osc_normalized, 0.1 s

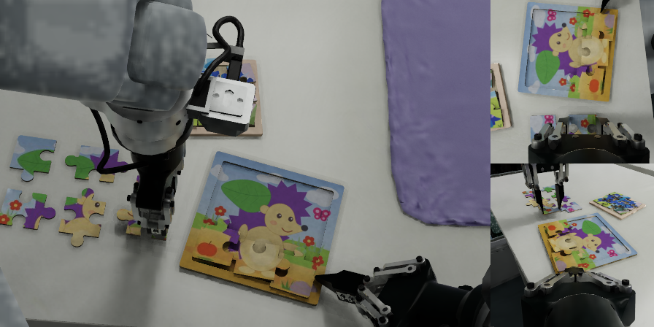R 376 -2 13, 50 65 -57, 80 -60 0, 0. L 445 161 23, -1 -7 -100, -98 21 -1, 39. Camera 6 195 851, 52 -13 -85, -7 -99 11

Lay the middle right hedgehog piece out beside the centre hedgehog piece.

[0.000, 0.000, 0.000, 0.000, 0.000, 0.000, 1.00, 0.002, 0.006, -0.014, 0.000, 0.000, 0.000, 0.29]
